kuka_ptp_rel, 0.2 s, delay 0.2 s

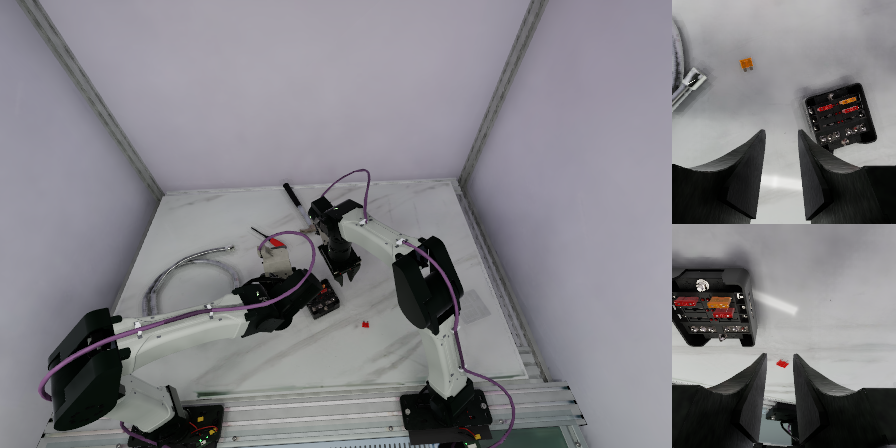R joints 33 119 99 -65 1 9, 318 -94 81, 6 3 -100, 40 -91 0, 27. L joints -58 92 60 -31 -44 -56, 267 60 110, 76 8 -64, 14 -99 4, 33. Camera -91 -61 842, 62 -2 -78, -5 -100 -1

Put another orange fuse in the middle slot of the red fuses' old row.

R: PTP_REL {A1 -7.01, A2 -2.65, A3 -4.08, A4 1.61, A5 -0.18, A6 -7.12}
R: GRIP(35.5)
L: PTP_REL {A1 9.45, A2 10.30, A3 12.63, A4 -10.95, A5 10.63, A6 3.66}
L: GRIP(35.0)
